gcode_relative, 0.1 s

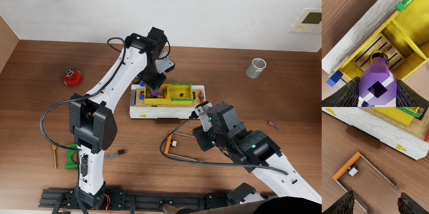R 218 -105 189, 49 29 -82, 51 -86 1, 43. L 397 58 170, 12 -13 -98, -68 -73 1, 34. Camera -32 33 836, 45 0 -89, 3 -100 2

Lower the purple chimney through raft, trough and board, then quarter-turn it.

T1 G91 G1 X0.0 Y0.0 Z0.0 A0.0 B0.0 C0.0 S44.1
T2 G91 G1 X0.3 Y-0.1 Z-3.6 A0.4 B-0.5 C-0.4 S0.0
